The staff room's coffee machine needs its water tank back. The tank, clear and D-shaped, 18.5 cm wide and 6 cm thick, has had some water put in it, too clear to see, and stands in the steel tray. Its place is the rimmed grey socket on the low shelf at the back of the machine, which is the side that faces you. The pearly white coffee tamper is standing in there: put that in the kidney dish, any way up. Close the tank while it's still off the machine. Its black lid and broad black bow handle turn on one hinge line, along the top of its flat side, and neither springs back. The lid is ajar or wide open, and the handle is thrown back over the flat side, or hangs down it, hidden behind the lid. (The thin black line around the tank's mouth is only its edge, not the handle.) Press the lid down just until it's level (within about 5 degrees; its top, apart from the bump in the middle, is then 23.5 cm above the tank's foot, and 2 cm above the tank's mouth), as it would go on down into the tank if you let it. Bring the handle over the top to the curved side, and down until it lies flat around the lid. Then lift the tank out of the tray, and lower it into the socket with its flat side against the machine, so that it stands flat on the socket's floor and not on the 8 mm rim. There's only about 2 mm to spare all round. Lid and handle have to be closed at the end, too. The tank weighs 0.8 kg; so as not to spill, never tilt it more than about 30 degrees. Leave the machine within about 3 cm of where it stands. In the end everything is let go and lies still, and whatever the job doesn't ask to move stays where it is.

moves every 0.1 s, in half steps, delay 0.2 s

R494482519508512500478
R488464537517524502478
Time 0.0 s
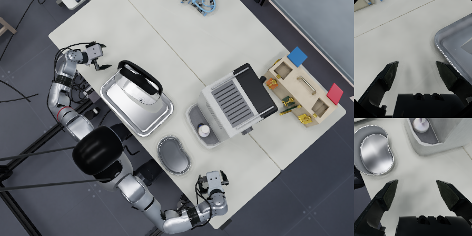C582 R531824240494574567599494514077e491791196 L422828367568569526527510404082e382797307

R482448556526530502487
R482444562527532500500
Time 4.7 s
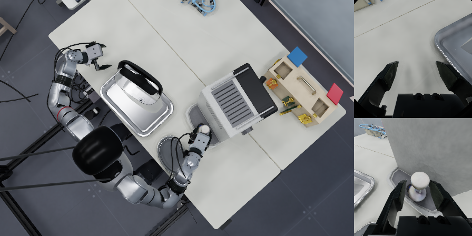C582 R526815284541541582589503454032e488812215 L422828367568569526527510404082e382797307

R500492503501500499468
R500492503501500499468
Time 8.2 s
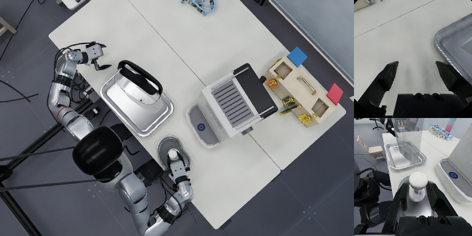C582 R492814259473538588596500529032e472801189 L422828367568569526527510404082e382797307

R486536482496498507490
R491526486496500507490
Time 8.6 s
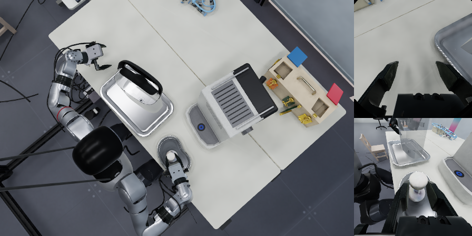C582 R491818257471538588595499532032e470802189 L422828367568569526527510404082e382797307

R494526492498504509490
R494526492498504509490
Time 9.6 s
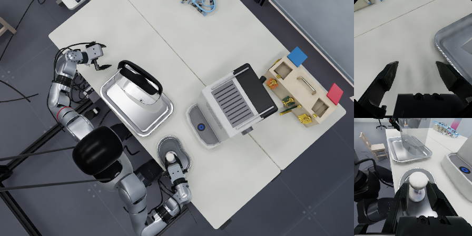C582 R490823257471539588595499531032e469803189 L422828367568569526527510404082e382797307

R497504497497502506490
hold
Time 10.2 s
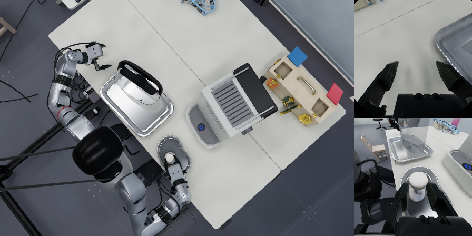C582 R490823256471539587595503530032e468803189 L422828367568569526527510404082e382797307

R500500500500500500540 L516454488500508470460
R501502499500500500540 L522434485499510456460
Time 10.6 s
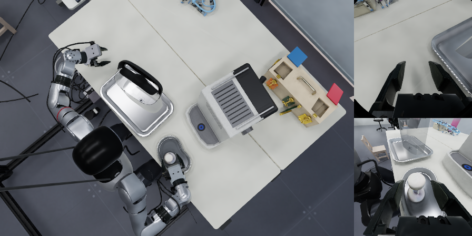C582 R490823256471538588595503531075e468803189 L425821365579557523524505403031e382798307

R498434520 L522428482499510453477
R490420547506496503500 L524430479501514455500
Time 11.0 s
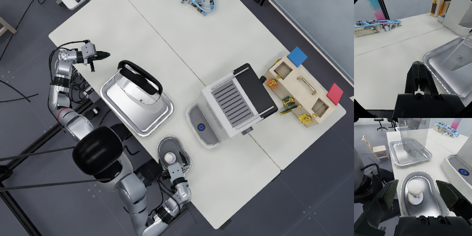C582 R489813261469537588595501533081e474801190 L428810362592535517519499402000e383800306

R480478579511488512500 L527456476498520469500
R478490575511488512500 L523466478499520475500
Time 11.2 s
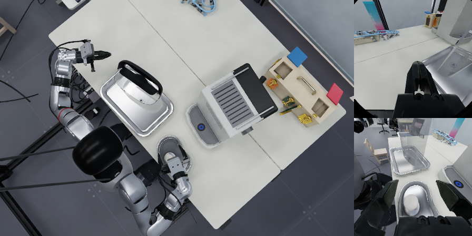C582 R489809267467533588594501535081e478802193 L430807361595527513514497401000e384801306

R480492576511488512500 L523470475499520475500
R482494576509490514500 L526470475499520475500
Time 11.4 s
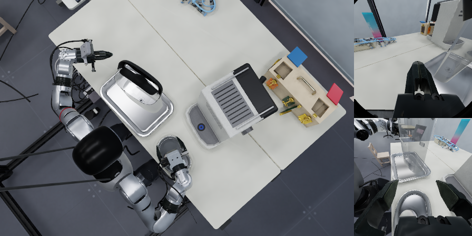C582 R487807274462528588592501540081e482805198 L432804359598520508508497400000e385801307

R484494577511490512500 L526472475497520476500e505496507
R485496573509490511500 L524472476499520477500e503494508
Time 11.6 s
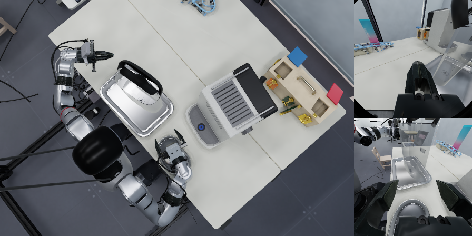C582 R485805282457521588590502544081e486808205 L435800357599510501501496400000e386802308

R488498567509490508500 L521476476498518479500
R491500557506492505500 L520478481499516480500
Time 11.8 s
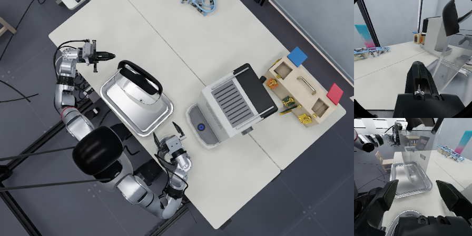C582 R483804287454517587588504546081e488809210 L436799355600506497497496400000e387802308

R492500547504494504500 L515482484498514485500
R495498538506496503500 L512486487498510487500
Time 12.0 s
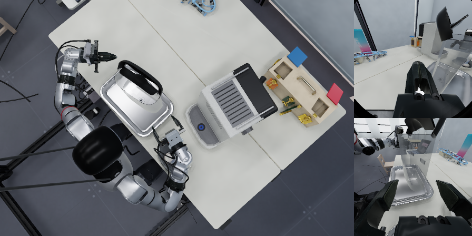C582 R482804293450514586587504549081e489810216 L438796354600499491491496400000e388802309

R497498524 L512486487498510487500
R501500511 L513484485498512487500e500494506
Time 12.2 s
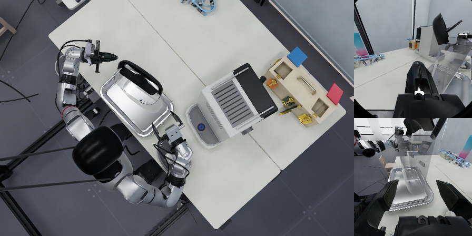C582 R482804295449513585586505550081e489811218 L439796353599497489489496401000e388802309

R500498506 L515484487498512487500e502492507
R500496506 L512488487498510487500
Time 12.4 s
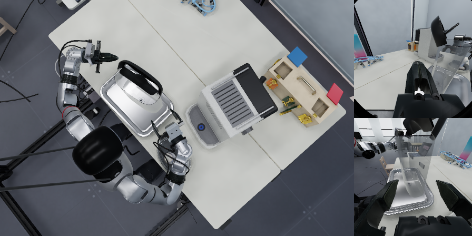C582 R482804296449512585586505551081e489811219 L440794352599493486485497401000e389802310

R499498504 L511488488498510487500
R500498503 L511486488499510489500
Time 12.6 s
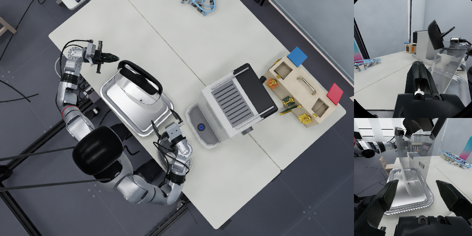C582 R482804296449512585586505551081e490811219 L441793351598490483483497402000e389802310

R500498503 L511488491498508490500
R500496503 L507492493498506493500
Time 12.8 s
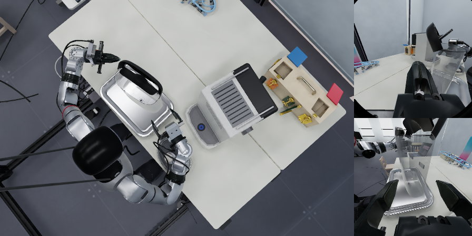C582 R482804297449512585586504551081e490811219 L442792350597488481481498402000e390802310

L504496496e496494502
L503498497
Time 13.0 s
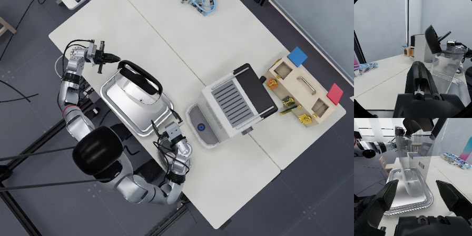C582 R482804297449512585586504551081e490811220 L443791350597486480480498402000e390802311

hold
hold
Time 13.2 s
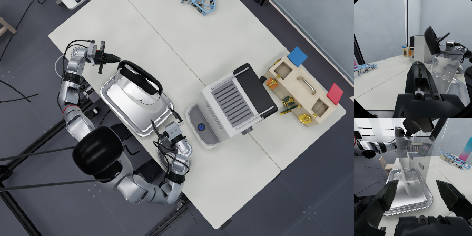C582 R482803297449512585586504551081e490811220 L443791350597485479478498402000e390801311

hold
hold
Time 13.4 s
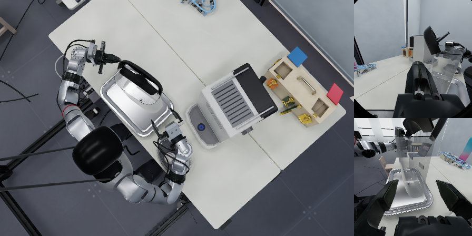C582 R482804297449512585586504551081e490811220 L443791349596485479478498402000e390801311

hold
hold
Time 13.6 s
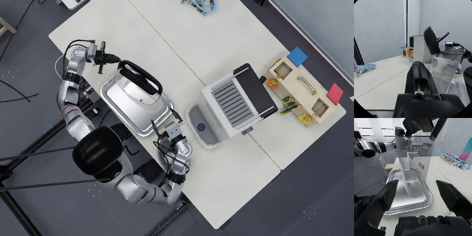C582 R482804297449512585586504551081e490811220 L443791349596484478478498403000e390801311

R488502519491500495500 L518478501
R478504536485500492500 L535460500
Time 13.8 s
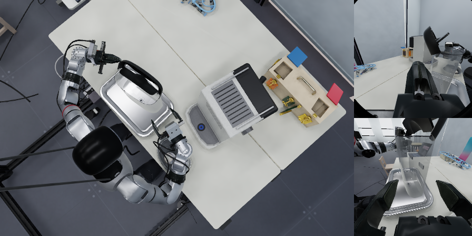C582 R482804297450512585586504550081e490811220 L443791350596484479478497402000e390801311

R476506532485498492500 L535462497
R479512527488500495500 L535474494
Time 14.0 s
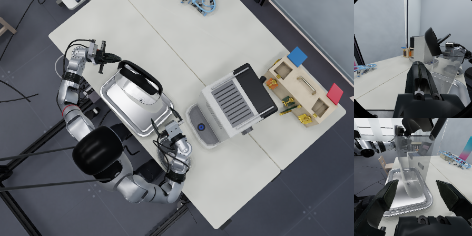C582 R480803300450516585586503550081e491811223 L445788350597484479479498402000e390800312

R481512524491500495500 L536484493
R481506526491500495500 L536484490
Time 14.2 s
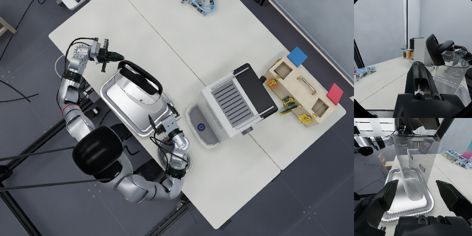C582 R478804303449520584586504551081e492810226 L449786350597485479478498402000e391800313

R488506516493500496500 L524490492
R492506512 L521492492
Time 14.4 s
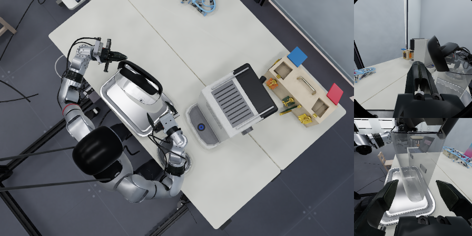C582 R476804305449522583586504551081e492810228 L451785349597485479478498402000e391799313

R495506509 L521494495
R495504512 L522494493
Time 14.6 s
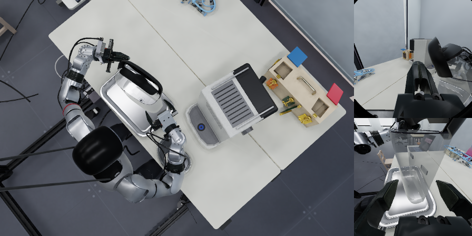C582 R475804306449524583586504551081e492810230 L453784349597485479478498402000e392799313

R498506511 L519496493
R496504510 L517496494
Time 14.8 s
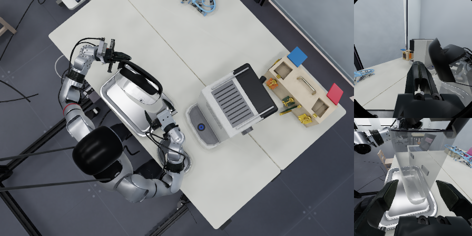C582 R475805307449524583586504551081e492810230 L455783348597485479478498402000e392800314

R496502510 L517494494
R498502509 L517496494
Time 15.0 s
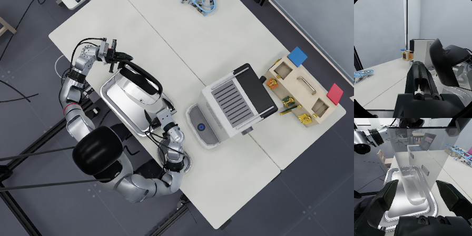C582 R474805308449524583586505551081e492810231 L456783348597485479478498402000e393800314

R499502507501502499460 L513498495
R502502504501502499460 L508500497
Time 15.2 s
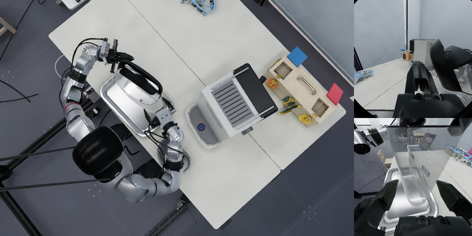C582 R474805308449524583586504551081e492810232 L457783347597485479478498402000e393800314

R501498501501500499460
R500498500500498500460
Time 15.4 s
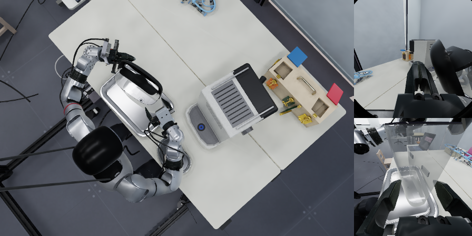C582 R474806309451524584587504550064e492810232 L458783347597485479478498402000e393800314

R500498500500500500460
R500498500500500500460
